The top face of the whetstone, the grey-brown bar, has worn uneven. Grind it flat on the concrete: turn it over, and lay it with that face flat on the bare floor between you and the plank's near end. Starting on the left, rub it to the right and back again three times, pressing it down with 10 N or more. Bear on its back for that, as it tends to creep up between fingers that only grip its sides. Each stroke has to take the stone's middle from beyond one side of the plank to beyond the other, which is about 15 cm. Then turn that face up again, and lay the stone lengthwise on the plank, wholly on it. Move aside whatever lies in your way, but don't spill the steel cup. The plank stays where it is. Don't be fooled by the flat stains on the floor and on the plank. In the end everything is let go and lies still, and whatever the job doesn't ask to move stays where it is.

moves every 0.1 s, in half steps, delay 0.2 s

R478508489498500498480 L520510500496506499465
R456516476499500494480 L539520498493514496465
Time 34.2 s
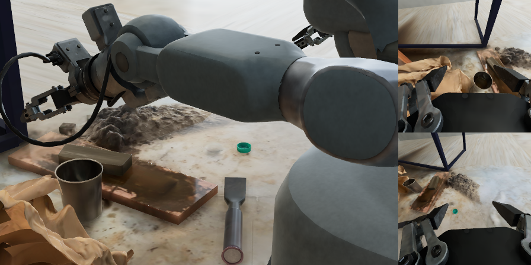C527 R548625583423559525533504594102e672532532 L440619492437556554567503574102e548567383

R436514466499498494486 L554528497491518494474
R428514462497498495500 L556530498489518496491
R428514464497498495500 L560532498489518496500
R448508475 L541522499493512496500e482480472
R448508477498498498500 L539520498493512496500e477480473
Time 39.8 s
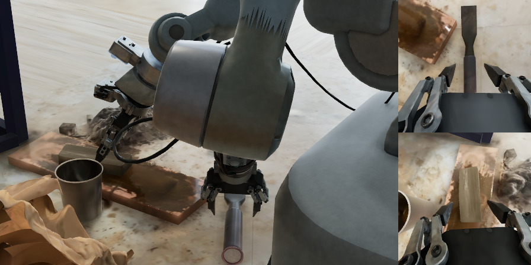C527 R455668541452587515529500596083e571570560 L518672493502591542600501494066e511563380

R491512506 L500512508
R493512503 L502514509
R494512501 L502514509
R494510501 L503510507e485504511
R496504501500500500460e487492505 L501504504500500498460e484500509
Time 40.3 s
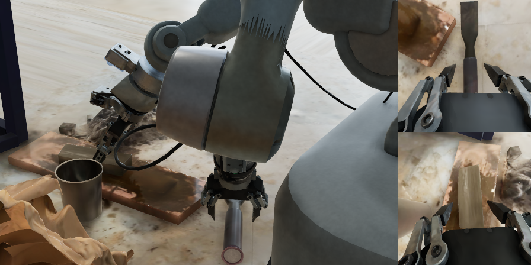C527 R453671541452587515529500596083e567568561 L518675495502591542600501494066e511565382

R498500500500498500460e490490508 L499500504500500500460
R497498503500498500460 L500500502500500500460
R500500502500500500477 L502500502500500500474
R500500500500500500478 L502500500500500500478
R500500500500500500478 L502500500500500500478
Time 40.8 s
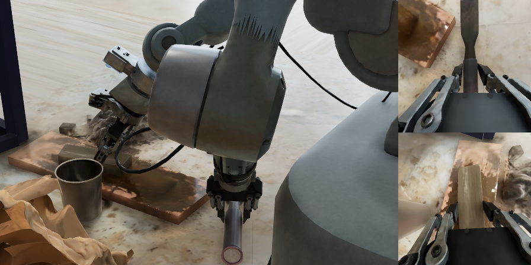C527 R452672541452587514529500596053e565567562 L518676496502591542600500494034e509565383

L502500500500500500478
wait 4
R500478500 L502486500
R502456498 L502472500
R508428490486502507490 L498448502
R515408479474504515490 L493434503
R529422480467506520490 L489444477504506501490e460456467
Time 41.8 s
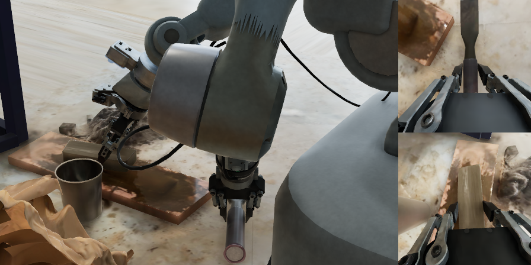C527 R455666541452587512530503595053e570566565 L519672494502591541600500494034e508563381

R535440471463504521490e586482547 L488458452504512499490e448440458
R523466478479502512490e549486529 L486480462500510502490
R520470484481502512490 L491488465502508500490
R524462472470504516490 L492488453504512499490
R527472487477504511490 L487496448500510502490
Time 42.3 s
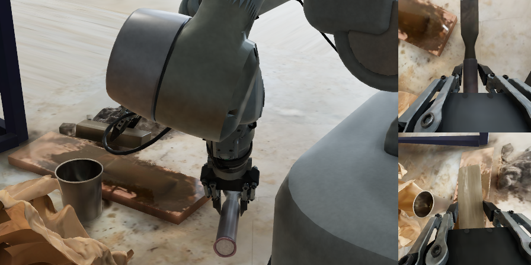C527 R464654536441580491531533589053e588563575 L517664484506591542599500486034e500552373

R523468489479504512490 L490496453500510500490
R525458477472506518490 L494492450502512498490
R524468485479504514490 L486498450500508500490
R528472483477504511490 L490498451500508500490
R525458479470504516490 L490496443502512500490
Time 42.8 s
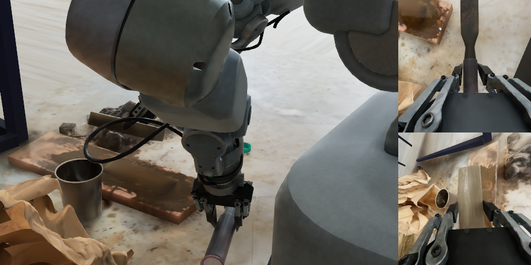C527 R473649533433571478531553579053e602560578 L514664470509591541597500478034e495541367

R521468488477504511490 L488500448500510500490e476458487
R525470487477504511490e549494492 L490500451500510500490
R527458481472506518490e555492489 L487496444502512500490
R525468487479506514490 L485498448500508502490
R527472487477504511490 L489500447498508500490
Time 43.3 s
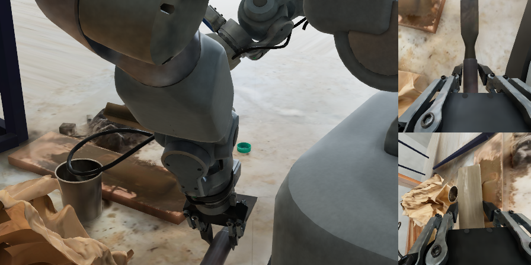C527 R479642530425557467527572565053e613557578 L511663457513590541595501469034e491532364

R527458481470504516490 L492496443500512498490
R523470489479504512490 L487500448500510500490
R529474490479504512490 L487500446500510500490
R532462486470506516490 L490498441500512500490
R526474493477506511490 L487502444498508502490
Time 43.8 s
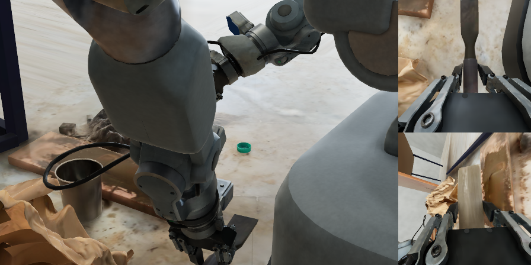C527 R487636526419542459521586548053e622555577 L509663445517590540592500461034e488522362

R528476492479504512490 L488506448500508500490
R529462488472506517490 L489508445502510498490
R524476491479504510490 L487510446498508500490
R526478491479504510490 L491522467
R526468491477506513490e523506478 L497528487500504500490
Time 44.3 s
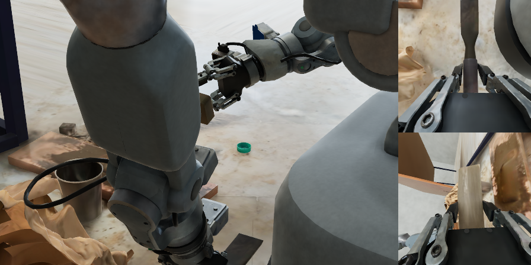C527 R496630523414525456514595527053e628554575 L506665430520591537589500454034e487518361

R529476488479504512490e523508476 L498530489
R514484493486502507490 L495516495
R507482497489502506490 L496514501
R509476498488504508490 L497514503
R512480492488502508490 L499514504
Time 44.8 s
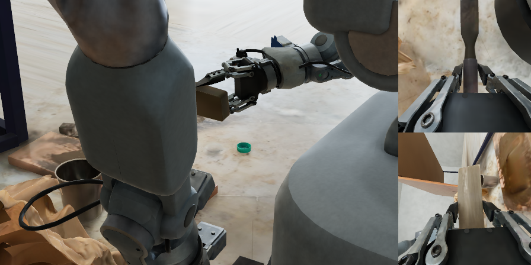C527 R501626521411512456507599512053e632555571 L506671427520591536588500452034e488521361

R509484494489502506490 L496512501
R507484495491502506490 L495512503
R508482493491502506490 L497512503
R507482495491502506490 L499510504
R505484495492500507490 L497508503
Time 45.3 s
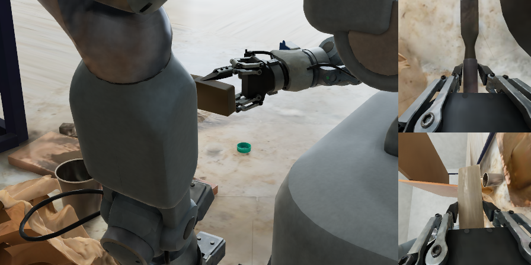C527 R504623520410504457503600504053e633555570 L506675427520591537588500452034e489524362

R501488496495500505490 L497504503502500500534
R498492498 L497502503502500500534
R498490498 L498500502500500500527
R497490497 L496500499500500500510
R497490497
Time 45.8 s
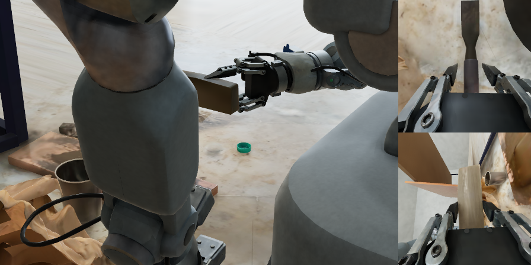C527 R505623520410502457501600501053e633556569 L506676428520590537588500452064e490525362

R497490497
R498492500
R498494500
R498494500
R498496500
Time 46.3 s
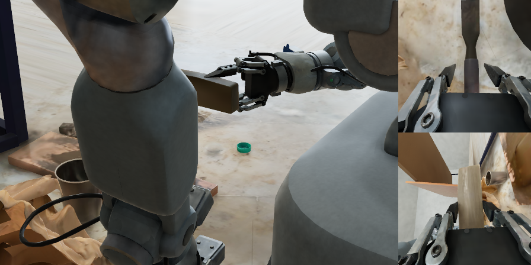C527 R505622519410501457501600500053e633556569 L506676428520590538588500452066e489525362

hold
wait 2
L496476489
L490452479
L490436498502494490516
L495428525507486479516
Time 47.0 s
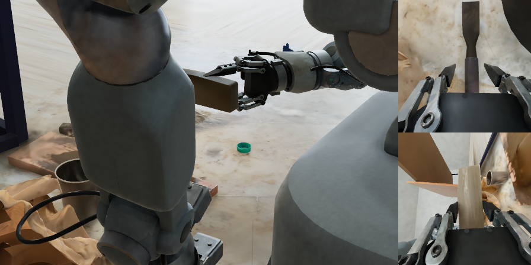C527 R505621519410500457500600500053e633556569 L504672425520591537588500452066e488522361

L492444549510480473511
L492464558510480473500
L493472562510480473500
L491474560508478473500
L492474558508478471500
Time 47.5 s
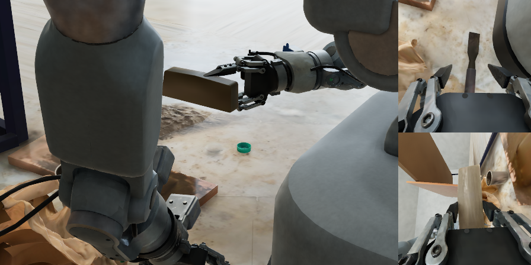C527 R505621519410500457500600500053e633556569 L504659436534581548592481467082e486516361

L494474558510480471500
L492476558510480473500
L492476558508478473500
L494476556508478471500
L494474556508480471500
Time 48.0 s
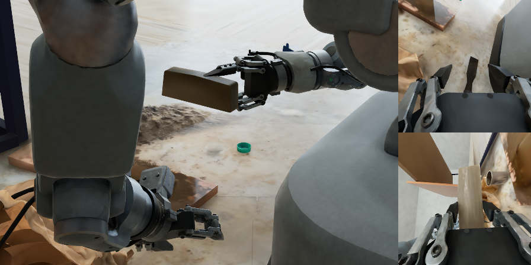C527 R505621519410500457500600500053e633556569 L503651451543566562589457484082e487523363

L494476556508478471500
L494474558508478471500
L499476555508480471500
L496474556508478471500
L496476556508478471500
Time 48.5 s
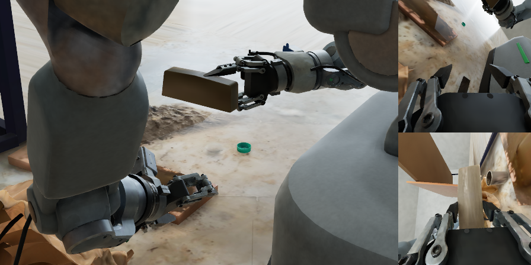C527 R505621519410500457500600500053e633556569 L502644466545548575576435496082e489531365

L499474555508480471500
L499474555508480471500
L499474555508478471500e527538506
L500476555508478471500e531538507
L500474555509478469500
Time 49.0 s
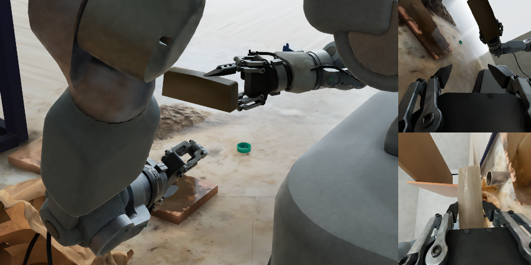C527 R505621519410500457500600500053e633556569 L501636481540531587556417504082e492539368

L499474555509478469500
L500474555509480469500
L502474556508480471500
L500474557508478471500
L505484534506488483500
